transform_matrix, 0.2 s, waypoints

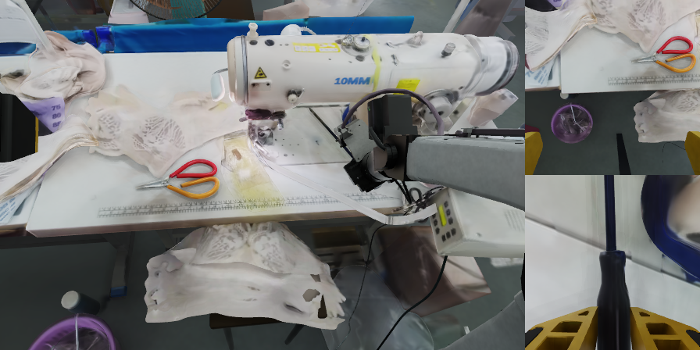R 399 -277 31, 48 -20 -85, 32 -86 39, 19. L 278 267 308, 49 -2 -87, -3 -100 1, 94. Camera 53 2 554, 55 -9 -83, -9 -99 4
right matrix: 0.814 0.323 0.483 0.399 0.463 -0.863 -0.203 -0.277 0.351 0.389 -0.852 0.031; gripper: 0.019
left matrix: 0.873 -0.031 0.486 0.278 -0.022 -0.999 -0.024 0.267 0.487 0.010 -0.873 0.308; gripper: 0.094

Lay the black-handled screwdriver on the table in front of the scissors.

right matrix: 0.810 0.299 0.505 0.375 0.452 -0.867 -0.212 -0.268 0.374 0.400 -0.837 0.056; gripper: 0.006
left matrix: 0.873 -0.031 0.487 0.278 -0.022 -0.999 -0.024 0.267 0.488 0.010 -0.873 0.308
